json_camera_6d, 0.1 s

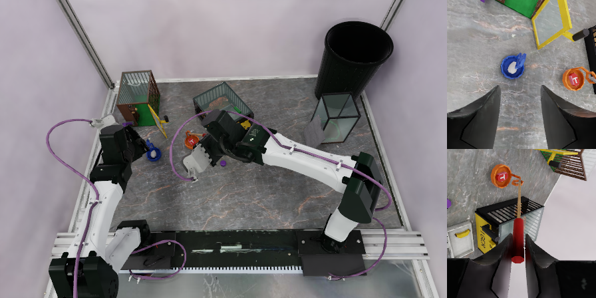R -51 -30 842, -60 2 80, -51 -79 -36, 13. L -294 -13 910, -17 -44 88, 86 -50 -9, 46. Camera 949, -4 -50 -86
{"right": {"position": [-0.051, -0.030, 0.842], "rotation": [-0.621, 0.619, -0.481, -0.507, -0.785, -0.355], "gripper": 0.013}, "left": {"position": [-0.294, -0.013, 0.910], "rotation": [-0.482, -0.746, -0.459, 0.860, -0.502, -0.086], "gripper": 0.046}}

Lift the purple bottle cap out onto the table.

{"right": {"position": [-0.051, -0.025, 0.843], "rotation": [-0.619, 0.622, -0.480, -0.494, -0.783, -0.379], "gripper": 0.000}, "left": {"position": [-0.294, -0.013, 0.910], "rotation": [-0.482, -0.746, -0.459, 0.861, -0.502, -0.086], "gripper": 0.046}}
